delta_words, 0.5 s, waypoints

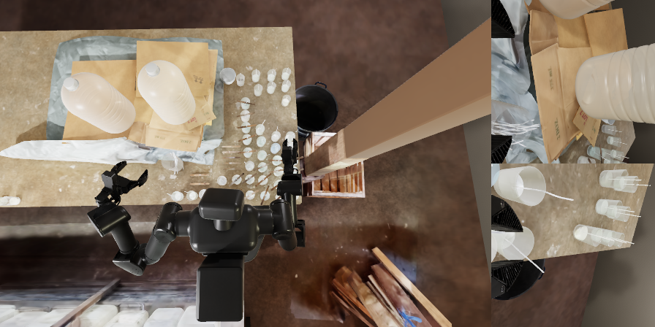R 264 1351 360, 16 50 85, 96 -29 -1, 32. L -529 1147 184, 28 58 77, 93 2 -36, 105. Camera 1465, 0 99 17, 100 0 0

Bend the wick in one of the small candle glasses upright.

R right 20 up 25 near 10 tipright 1 close 1
